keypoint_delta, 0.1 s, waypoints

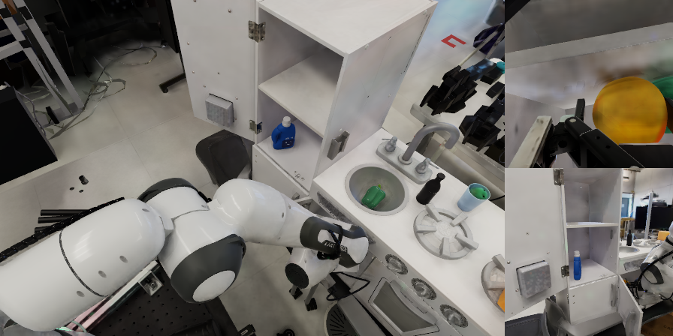R 327 960 452, 64 52 57, -59 -15 79, 76. Camera 987, 0 80 60, 100 0 0

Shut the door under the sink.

R451462473498499504502501497
